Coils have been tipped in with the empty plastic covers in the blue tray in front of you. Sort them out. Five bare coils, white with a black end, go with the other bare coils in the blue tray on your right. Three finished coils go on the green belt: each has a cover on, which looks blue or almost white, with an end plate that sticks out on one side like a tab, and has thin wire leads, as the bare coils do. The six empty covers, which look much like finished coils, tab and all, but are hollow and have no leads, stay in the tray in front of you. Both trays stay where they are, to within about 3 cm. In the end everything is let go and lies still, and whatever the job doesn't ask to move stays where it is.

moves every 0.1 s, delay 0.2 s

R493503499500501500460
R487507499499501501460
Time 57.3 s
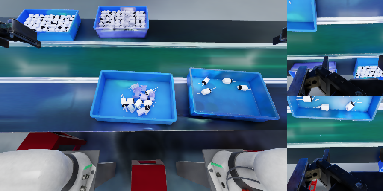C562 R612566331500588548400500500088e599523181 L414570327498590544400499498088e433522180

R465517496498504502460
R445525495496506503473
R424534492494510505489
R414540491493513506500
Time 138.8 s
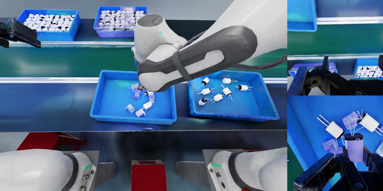C562 R508637333500600501462501407030e581504272 L414570327498590544400499498088e433522180

R542491582
R542496587
R538503585
R534510584
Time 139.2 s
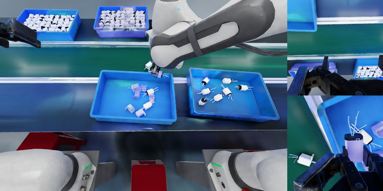C562 R523631352501600502462502408030e585503273 L414570327498590544400499498088e433522180

R529520577498498501490
R525527572
R521538563
R519546557
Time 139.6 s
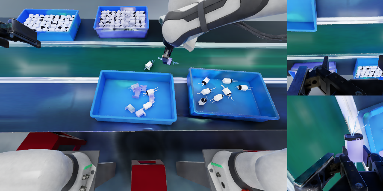C562 R536630372499600501461501408030e589507281 L414570327498590544400499498088e433522180

R515557547
R511565541
R506565534
R502563527501498499490
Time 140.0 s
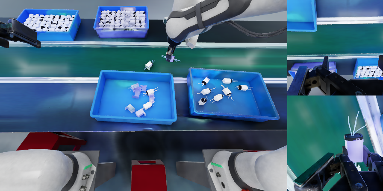C562 R543640383499600499461499408030e590514292 L414570327498590544400499498088e433522180

R500551523502497498490
R499540520502497498490
R498527519503497498490
R498518518503498498490
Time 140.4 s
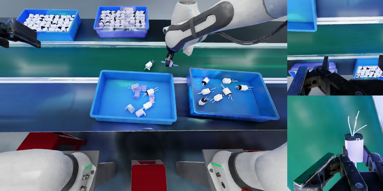C562 R544655386498600498461497408030e590522301 L414570327498590544400499498088e433522180

R500513517503498497490
R500512516503498497490
R501512515503498497490
R501513515503498497490
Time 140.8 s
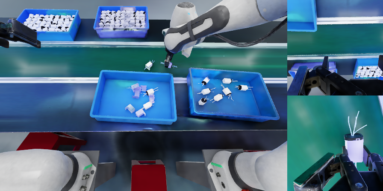C562 R543657387498600498461497408030e589524303 L414570327498590544400499498088e433522180

R500513513502499498490
R499511510
R499507506
R499502503
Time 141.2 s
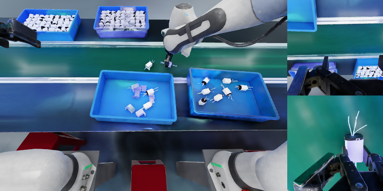C562 R544659389500600499464499407030e588526304 L414570327498590544400499498088e433522180

R500498501
R501496499
R501496498
R501496497
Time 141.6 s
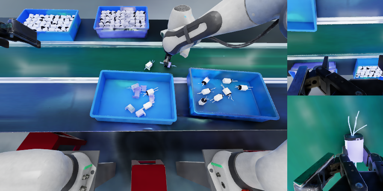C562 R543662391500600500463500407030e588528306 L414570327498590544400499498088e433522180

R501497496
R501497496
R501497496
R501497496
R501497496
R501497496
R501498496
R501499495
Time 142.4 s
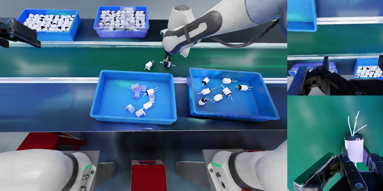C562 R543661392500600500463500407030e588528306 L414570327498590544400499498088e433522180

R501500496
R501500497
hold
hold
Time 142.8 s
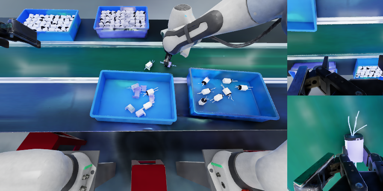C562 R544661391500600500463500407030e588527305 L414570327498590544400499498088e433522180

R500500500500500500515
R500500500500500500515
R500500500500500500515
R500500500500500500509
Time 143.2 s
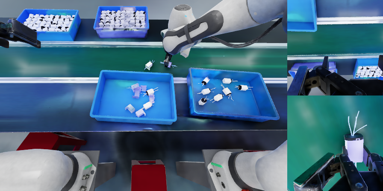C562 R544661390500600500463500407032e588527305 L414570327498590544400499498088e433522180

hold
hold
R500493500500500500509
R500487500500500500509
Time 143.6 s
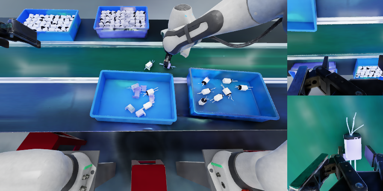C562 R544660390500600500463500407044e588527305 L414570327498590544400499498088e433522180

R499471499500499500508
R499457496
R496450488499496501500
R494448480499494501500
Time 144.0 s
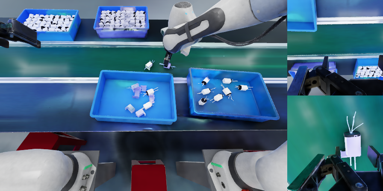C562 R543657391501600501463501407053e588525303 L414570327498590544400499498088e433522180

R489454467499490502500
R485461457498486502500
R480469444498481502500
R476474435498478502500
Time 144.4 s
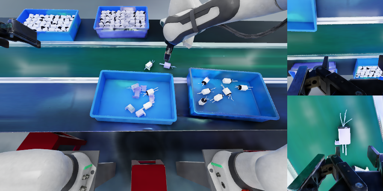C562 R541642387502600502468502405053e589517295 L414570327498590544400499498088e433522180

R472481425498474502500
R470485419499471502500
R468491416500468502500
R467495415500467503500
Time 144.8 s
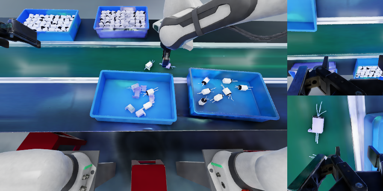C562 R533635368502600500489500401053e588509283 L414570327498590544400499498088e433522180

R468500418501468503500
R468503422501469503500
R470509431501473503500
R471513439501476503500
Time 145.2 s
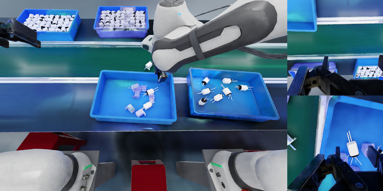C562 R523635342502600499521498402053e586502270 L414570327498590544400499498088e433522180

R474520452501481504500
R476525462500484504500
R481531476500487504500
R483537486500489504500
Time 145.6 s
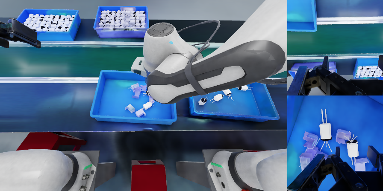C562 R516640322503600500542498409053e583501264 L414570327498590544400499498088e433522180

R484536495499493504500
R484533501498497504500
R485528504498499504500
R485524506499499503500
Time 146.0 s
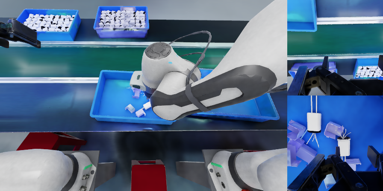C562 R515648315503600502551500414053e582502266 L414570327498590544400499498088e433522180

R484516507499500503500
R483510507499500503500
R483505508499500503500
R483503509500500503500
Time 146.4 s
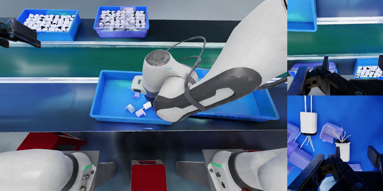C562 R515654315502600500552499415053e580504272 L414570327498590544400499498088e433522180

R483503509500500503500
R483503509500500503500
R486504507
R490505505
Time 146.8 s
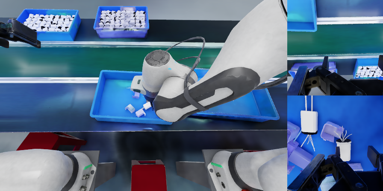C562 R514654315502600501552500415053e580505273 L414570327498590544400499498088e433522180

R494504503
R498503501
hold
R501498499
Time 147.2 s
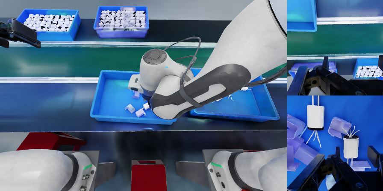C562 R511656317500600500552500414053e579506276 L414570327498590544400499498088e433522180

R502497499
R502496499
R502496500
R502496500
R502497500
R502497500
R502497500
R502497500
R502497499
R502498499
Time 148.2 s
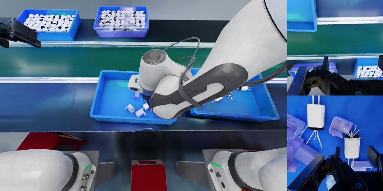C562 R511656317499600500552500414053e579507276 L414570327498590544400499498088e433522180

R503499498
R503500497
R503500497
R502500497
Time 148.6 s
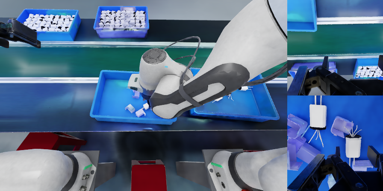C562 R510655317499600500552501415053e579506276 L414570327498590544400499498088e433522180

R501500498
hold
hold
hold
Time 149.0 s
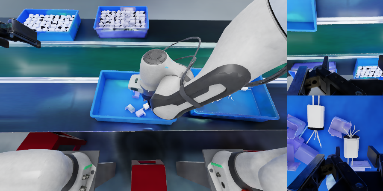C562 R511655317500600500552500415053e579506275 L414570327498590544400499498088e433522180

hold
R498502502
R495505504
R492510507
R489516509
R488521509
R488526508
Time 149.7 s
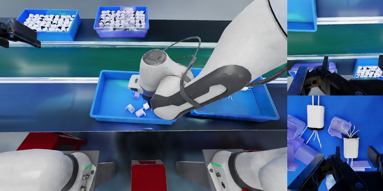C562 R511655317500600501552501414053e579506276 L414570327498590544400499498088e433522180

R488526507497500501500
R488525506497500502500
R494519503497500502500
R501513499
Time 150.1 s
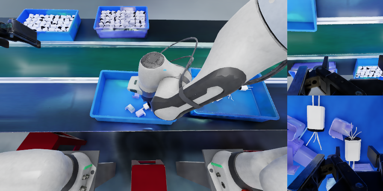C562 R511658317501600502552501414053e578507277 L414570327498590544400499498088e433522180

R501510500
R500509500
R499509501
R499508502
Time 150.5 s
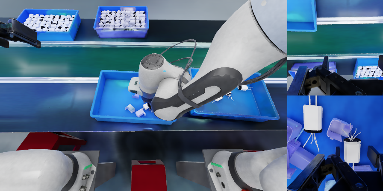C562 R511660316501600501552500414053e577508279 L414570327498590544400499498088e433522180

R499508502
R499508502
R499508502
R499507502
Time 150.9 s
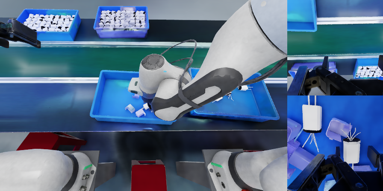C562 R511660316501600501552500414053e577508279 L414570327498590544400499498088e433522180

R498506501
R498504501
R498502502
R498500503
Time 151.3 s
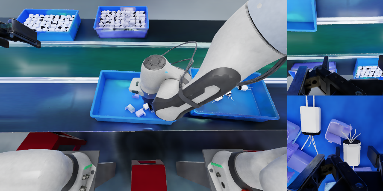C562 R512662316500600500551500414053e577509280 L414570327498590544400499498088e433522180

R497499503
R497498503
R498499502
hold
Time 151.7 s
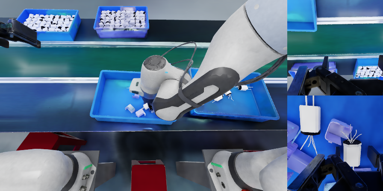C562 R511662316499600499552500414053e577509281 L414570327498590544400499498088e433522180

hold
hold
R501500499500500499460
R501500500500500499460
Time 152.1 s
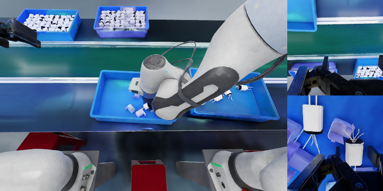C562 R511662317499600500552500414053e577510281 L414570327498590544400499498088e433522180

R501499500500500499460
R500499500500500499465
R500499499500500500473
R500499499500500500473
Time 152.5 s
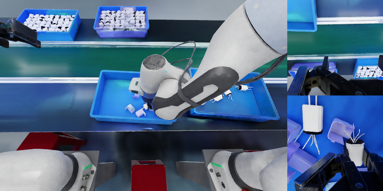C562 R511662317500600500552500415027e577510281 L414570327498590544400499498088e433522180

R500500499500500500473
R500493499
R500486499
R500471499
R500456499
R507445500
